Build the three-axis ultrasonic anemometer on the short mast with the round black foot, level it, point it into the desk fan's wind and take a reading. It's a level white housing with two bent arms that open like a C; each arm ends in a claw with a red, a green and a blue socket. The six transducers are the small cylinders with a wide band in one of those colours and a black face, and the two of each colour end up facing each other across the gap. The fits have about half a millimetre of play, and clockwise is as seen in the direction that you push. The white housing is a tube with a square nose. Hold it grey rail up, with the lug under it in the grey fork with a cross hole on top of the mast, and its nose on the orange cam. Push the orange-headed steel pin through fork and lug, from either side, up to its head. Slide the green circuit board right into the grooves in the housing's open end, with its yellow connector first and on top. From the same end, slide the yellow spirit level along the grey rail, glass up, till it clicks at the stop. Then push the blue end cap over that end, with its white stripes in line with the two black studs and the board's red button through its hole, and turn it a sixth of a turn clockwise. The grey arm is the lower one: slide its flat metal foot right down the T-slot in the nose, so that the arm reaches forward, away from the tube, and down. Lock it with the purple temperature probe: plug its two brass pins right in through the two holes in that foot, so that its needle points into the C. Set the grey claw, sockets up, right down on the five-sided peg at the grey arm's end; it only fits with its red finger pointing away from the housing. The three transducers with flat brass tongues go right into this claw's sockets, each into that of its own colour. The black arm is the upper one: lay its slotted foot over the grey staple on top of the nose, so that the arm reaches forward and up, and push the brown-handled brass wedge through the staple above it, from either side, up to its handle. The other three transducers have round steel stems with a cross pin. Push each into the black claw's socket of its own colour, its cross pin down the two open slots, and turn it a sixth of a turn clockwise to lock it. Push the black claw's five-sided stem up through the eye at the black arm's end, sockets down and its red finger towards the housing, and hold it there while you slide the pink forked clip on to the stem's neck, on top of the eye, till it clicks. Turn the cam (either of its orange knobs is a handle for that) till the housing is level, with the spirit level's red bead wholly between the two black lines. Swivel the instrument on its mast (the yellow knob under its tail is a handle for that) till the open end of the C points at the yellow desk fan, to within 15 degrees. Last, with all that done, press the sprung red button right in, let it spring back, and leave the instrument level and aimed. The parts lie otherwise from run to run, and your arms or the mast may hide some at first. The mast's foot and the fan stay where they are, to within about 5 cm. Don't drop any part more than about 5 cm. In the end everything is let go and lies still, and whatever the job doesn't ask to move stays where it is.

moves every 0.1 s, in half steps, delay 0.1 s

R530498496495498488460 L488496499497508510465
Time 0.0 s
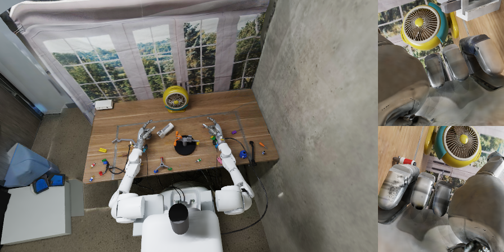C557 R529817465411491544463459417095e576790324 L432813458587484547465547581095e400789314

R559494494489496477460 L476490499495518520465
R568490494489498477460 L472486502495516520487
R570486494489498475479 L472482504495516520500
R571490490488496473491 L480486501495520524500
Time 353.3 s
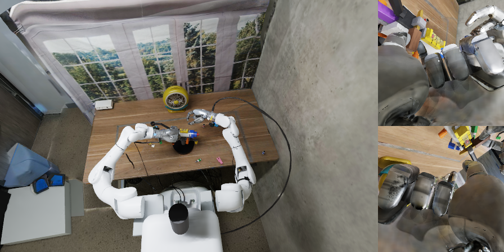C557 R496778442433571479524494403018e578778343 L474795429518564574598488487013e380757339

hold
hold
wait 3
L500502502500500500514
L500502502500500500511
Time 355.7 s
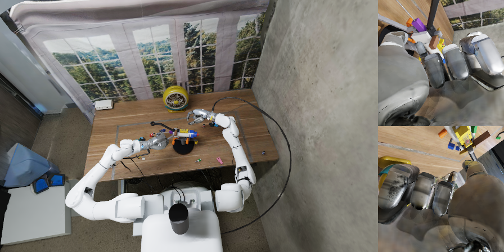C557 R496778442433571479524494403018e578778343 L453792415502560580597481512019e365750307

L442520472500476498500e505534420
L434520472500472496500
L434524470498472498500
L430524472498470498500
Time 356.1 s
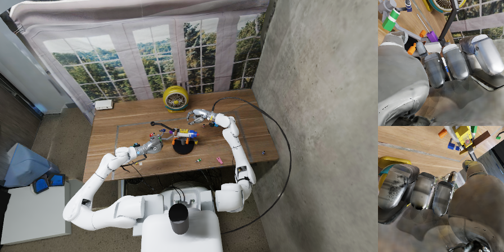C557 R496778442433571479524494403018e578778343 L441795411490559580594479527019e365753293

L437520474498472498500
L437522474498472498500
L435522474498472500500
L441520476498474500500
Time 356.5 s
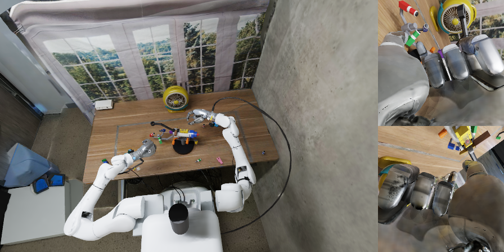C557 R496778442433571479524494403018e578778343 L428799407475560576587479545019e368758279

L441520478498472500500
L437522480498470502500
L445520481498474502500
L445520481498474502500
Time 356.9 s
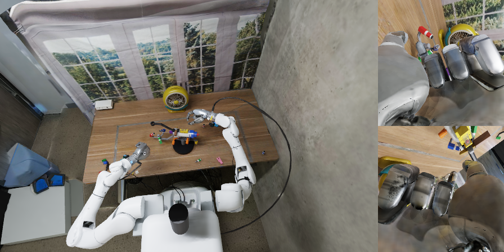C557 R496778442433571479524494403018e578778343 L416803404460561569576480562019e372762269

L439522482496472502500
L445522483496474502500
L445522485496474504500
L441524484496472504500
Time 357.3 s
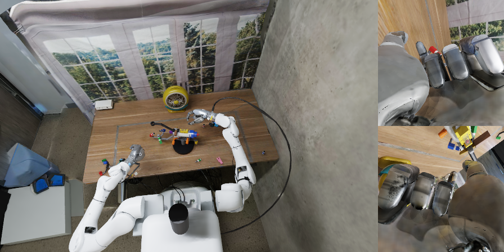C557 R496778442433571479524494403018e578778343 L404807401447561559563483575019e376764264

L447522485496476504500
L447524485496476504500
L439528484496472504500
L443528484496474504500
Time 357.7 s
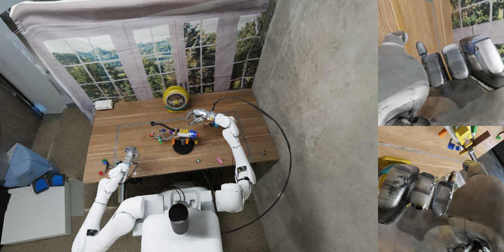C557 R496778442433571479524494403018e578778343 L392812398435560546549487586019e379767261

L445526485496476506500
L441528486496474506500
L441528486496474506500
L441528486496474506500e501508510
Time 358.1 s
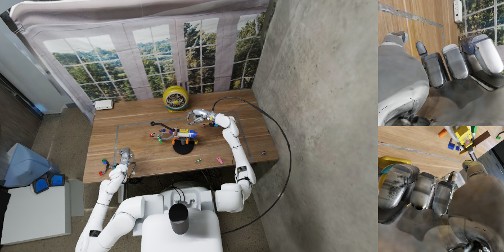C557 R496778442433571479524494403018e578778343 L380817395425559531532492594019e381770261

L439528486494474506500e499508514
L439530486494476506500
L444526491496478506500
L450524491496482506500
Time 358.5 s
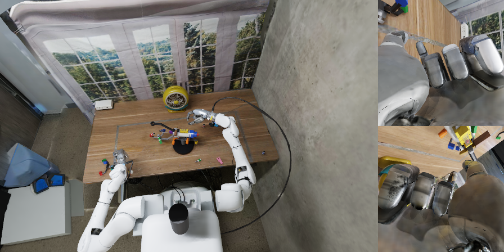C557 R496778442433571479524494403018e578778343 L367822392419556515515496599019e382772263

L460520492496486504500
L468516494498488504500
L474512494498490504500
L480512495498492502500
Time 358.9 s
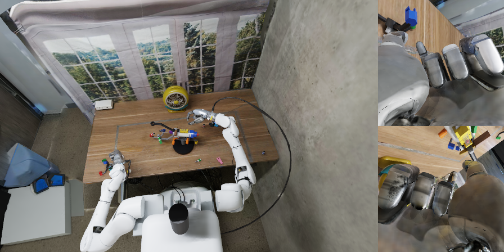C557 R496778442433571479524494403018e578778343 L360826390416554505506499600019e383774265

L484508497500494502500
L488508499
L492510500
L492512502
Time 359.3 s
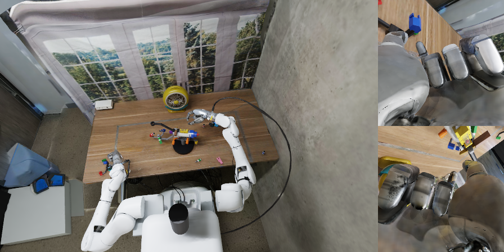C557 R496778442433571479524494403018e578778343 L357828389415553502502499600019e383775266

L492514502
L492512500
L496506500
hold
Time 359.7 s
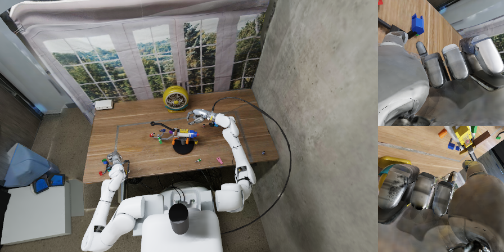C557 R496778442433571479524494403018e578778343 L355830390415553502502499600019e384775266

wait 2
L488518499
L478536501500498500500
L474542496
L480536499
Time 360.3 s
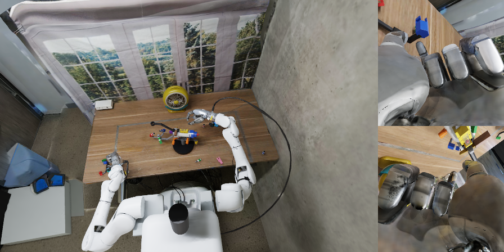C557 R496778442433571479524494403018e578778343 L352834390415553502502499600019e384775266

L484524499500500500496
L488516499
L494508500500500498482
L498502500500500500484
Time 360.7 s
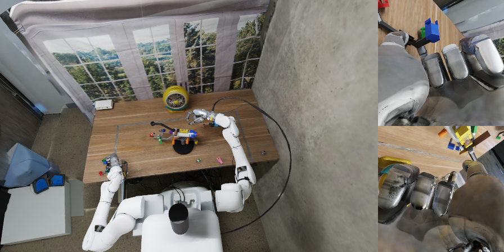C557 R496778442433571479524494403018e578778343 L349838389415553502501499600013e384776266

L500500502500500500495
L500500502500500500495
L500500500500500500495
L500490500
L500480500
L498456500
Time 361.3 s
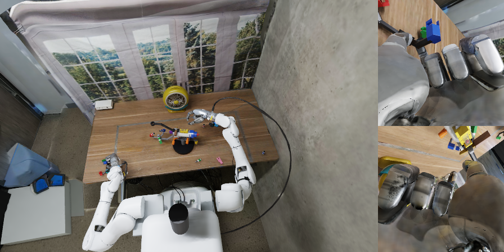C557 R496778442433571479524494403018e578778343 L349838390415553502501499600008e384776266

L498440502
L496454504
L496478504
hold
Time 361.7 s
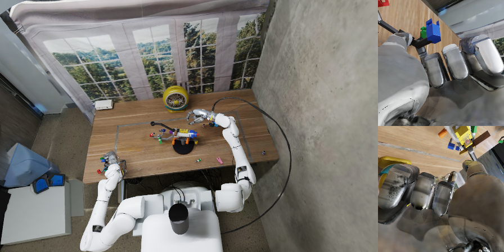C557 R496778442433571479524494403018e579779343 L349830390415553502501499600007e383774266

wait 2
R508510472502498494508 L508490500503500490495
R517518445507496488508 L514482501503502480495
R524524429507496484505 L512472505505502476495
R519518453503500490500 L502478504505500486495
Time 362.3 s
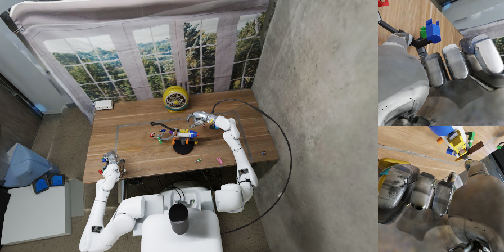C557 R498780435437575480526496404024e581779339 L352828390421561503502498600007e382773265

R517520453503498490500 L502478504505500486495
R521526443505496486500 L514480503505502478495
R526530433507496482500 L512472505507502476495
R519522455505498488500e533494460 L502480502505500486495
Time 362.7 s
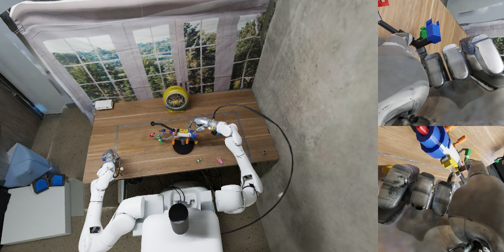C557 R501784425444580481528497404025e586780330 L355825391430571506503494600007e382772264

R521526457505496488500e533490460 L502482500503500486495
R525534449507496484500 L512482501503500480495
R528542440509496481500 L510474505505500476495
R519530459505498486500 L502482504505500486495
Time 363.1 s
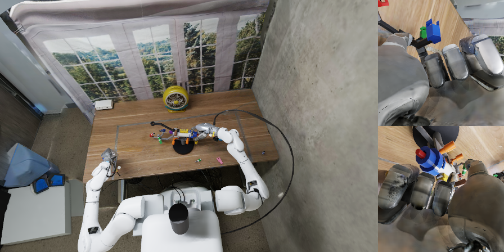C557 R505789415452586484530499405025e592779322 L358821391440580508503492600007e381772264

R518536465505496486500 L502482504505498486495
R524548463507494482500 L514482505503500478495
R527558456507494480500 L514476505505500476495
R518540469505498488500 L500482504503498486495
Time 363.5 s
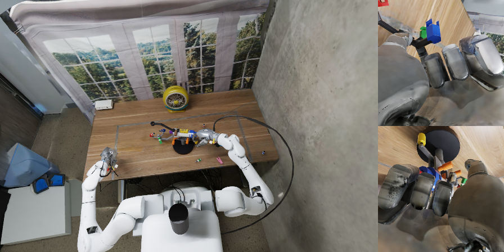C557 R509797408463592487533500406025e596778314 L361818391452587511502489599007e381772265

R515544477505496488500 L504482504503498486495
R519558481507496484500 L514480505503500478495
R524572475507494482500 L514476505505500476495
R513550479503496488500 L502484504503498486495
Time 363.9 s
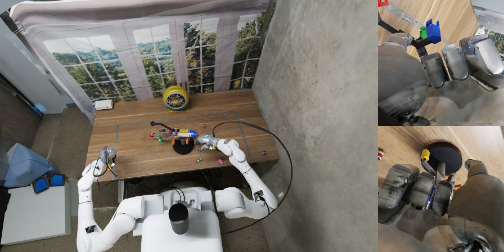C557 R513807405472596491535502407025e598776308 L364814392465593513500486599007e380771266

R509554483501496490500 L506484504501498486495
R511566491503496488500 L516482505501498478495
R513582487503496486500 L516476505503498476495
R507556486501496490500 L506486504503498486495
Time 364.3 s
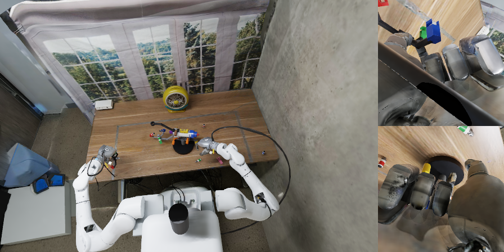C557 R516817403481598495538502407025e600776305 L367811393478597514498485599007e380771267

R505556488500496492500e506494498 L508486504503500486495
R508566498503496490500 L516482505501500478495
R512582495503496486500 L516478505501498476495
R504556494500496492500 L506486504501498486495
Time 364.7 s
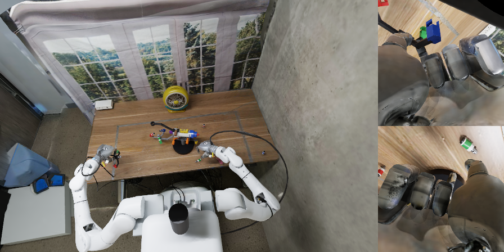C557 R518829403488599497540502408025e600775304 L371807393491598515496485599007e379771268

R496536494 L516482505501498478495
R494532498 L528474508502496466495
R496524496 L531470510500496462495
R494510494 L534472508498496462495e494494508
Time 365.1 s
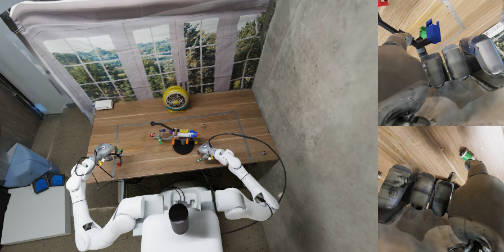C557 R518837403491600497541501409025e599776304 L376802394510598516491485598007e378771269

R496502498 L536474508498496464495
R498502498 L536476506496496464495
R496502498 L540478506494496462495
R496502498 L540476508494496462495
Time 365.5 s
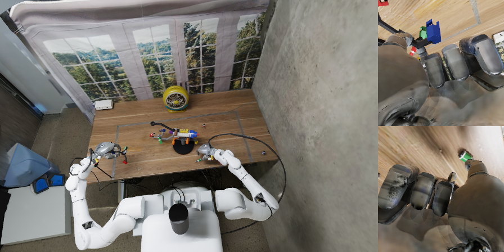C557 R518837403491600497541501409025e599776304 L384796395536592515485490598007e378771270

L542476509494496462495
L544476509494496462495
L546476509492496461495
L550474509490496461495
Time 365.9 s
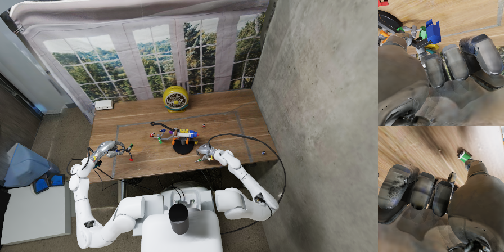C557 R518837402490599497541501409025e599776304 L392791397559579513481498598007e379773272

L552474509490496463495
L554474509488496463495
L554476507488498463495
L554476507488498463495
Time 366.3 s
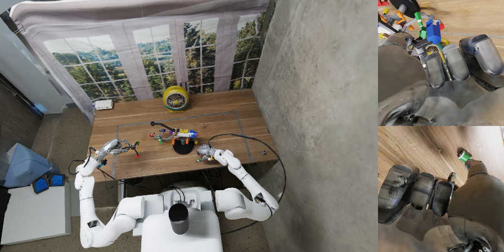C557 R518837402490599497541501409025e599776304 L402785398578562510479511597007e381775272

L556476507486498463495
L558474510484498463496
L560474510484498465496
L560476510484500465496
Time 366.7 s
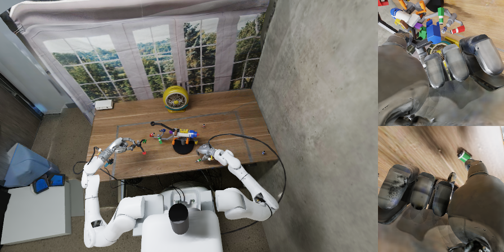C557 R518837402490599497541501409025e599776304 L412780400591540506482527595007e384778272

L562476508484500465496
L562476510482500465496
L566476510480502467496
L566476510480502467496
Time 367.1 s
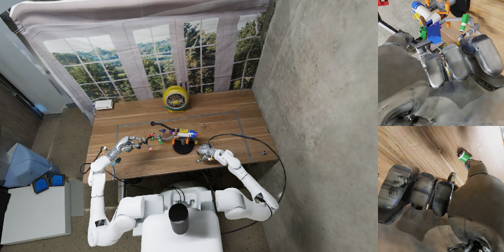C557 R518837402490599497541501409025e599776304 L424775401599517502491542590007e387781274

L566474510480504467496
L566476510480504467496
L568476510480504469496
L570476508478506469496
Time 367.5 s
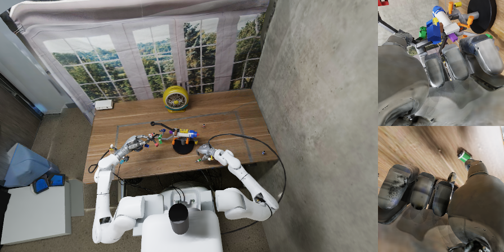C557 R518837402490599497541501409025e599776304 L436771403600494499504556583007e390784278

L572476510478508469496
L571476512478508471496
L573476510478508471496
L573476510478508471496
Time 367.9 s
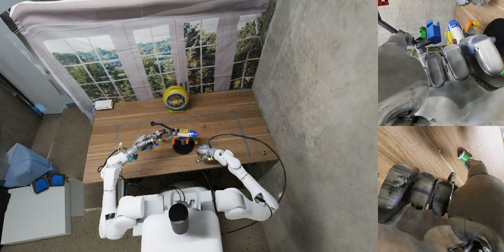C557 R518837402490599497541501409025e599776304 L450767405596472498521566572007e395789284

L570478510480510473496
L560480508481510477496
L548484509485506481496
L526492506493502490496
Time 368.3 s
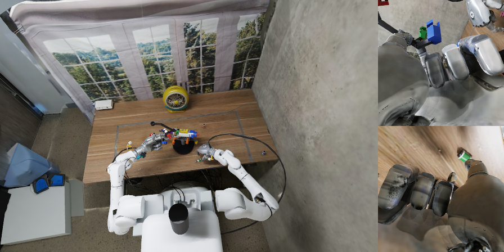C557 R518837402490599497541501409025e599776304 L462763406589455498537571560007e402793290

L522494505494504492496e503502510
L522494505493504492496e499500514
L524496505493504492496
L520498503492504494496
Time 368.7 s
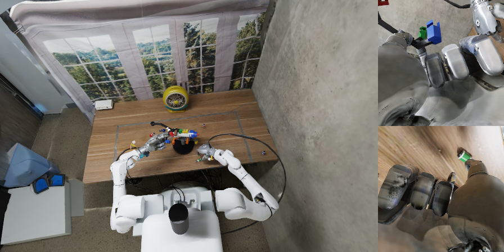C557 R518837402490599497541501409025e599776304 L467762407586449498543571556007e404794293

L518496503494504494496
L518496503496502494496
L518496503494502494496e496498506
L518496503494504494496e490496505
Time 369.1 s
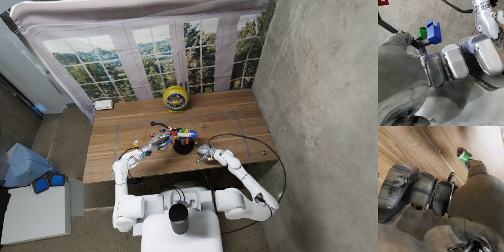C557 R518837402490599497541501409025e599776304 L470761407584445498547571552007e406795294

L510502505
L504502504
hold
hold
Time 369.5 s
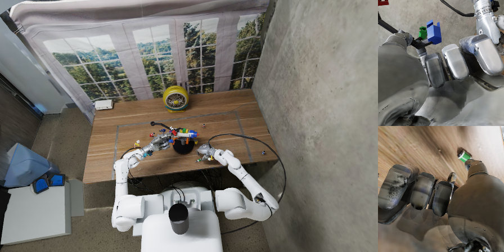C557 R518837402490599497541501409025e599776304 L472761407583444498549571550007e405795295

hold
R498518498500496502500
R496532498498494504500
R498538496496494504500
R498524498
R498518498
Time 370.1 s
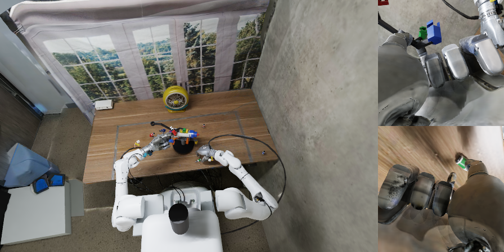C557 R517842402489599495544501410025e599777305 L472761408583444498549571550007e405795295

R498516498
R498518498
R498516500
R498512500
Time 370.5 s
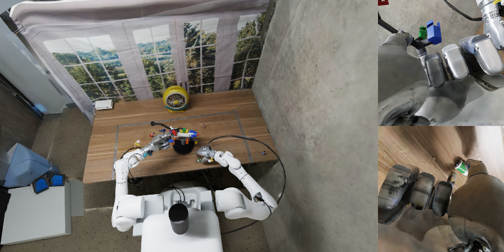C557 R517846402488599495544501410025e598778305 L472761408583444498549571550007e405795295

R498512500500500500496
R498514498
R498510498
R500504498500500500477
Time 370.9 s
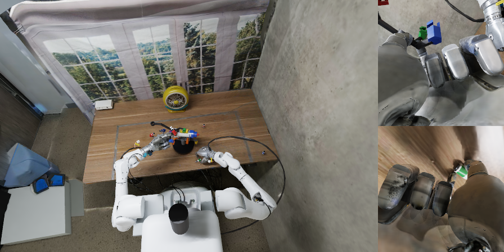C557 R517848402488599495544501410024e597778305 L472761408583444498549571550007e405795295

R500500498500500500477
R500500498500500500489
R500502498500500500489
R500502498500500500489
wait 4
R500488500
R500476500
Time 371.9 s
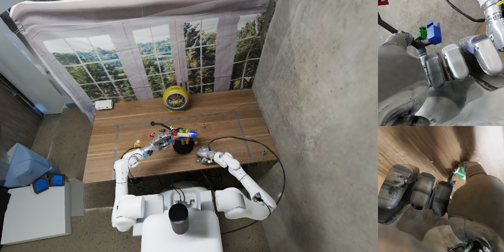C557 R516848401488599495544501410013e597778305 L472761408583444498549571550007e405795295

R502460504
R506450508
R524424507489506511490
R540400504479510523490
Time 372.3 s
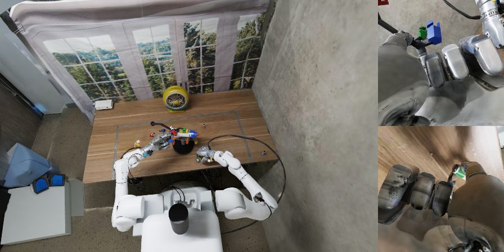C557 R516841400486599492544499410013e599776305 L472761408583444498549571550007e405795295

R555390513479514523490
R553394511477514523490
R548400509474512524490
R545402511474512524490
